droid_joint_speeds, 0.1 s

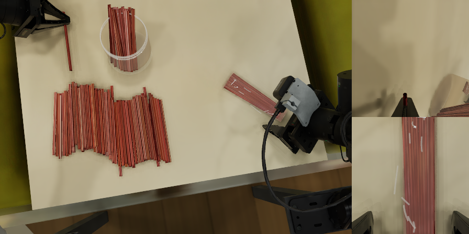R joints 2 60 14 -16 -28 -37, 204 -224 17, 40 48 -78, 73 -68 -5, 70. L joints -1 143 114 -61 48 -2, 471 177 24, -2 -74 -67, 2 -67 74, 1. Camera 121 -3 729, 15 -2 -99, -16 -99 0

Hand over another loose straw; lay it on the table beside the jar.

[0.00, 0.02, 0.01, -0.01, -0.01, 0.01, 0.28, -0.01, 0.00, 0.00, 0.00, 0.00, -0.01, 1.00]
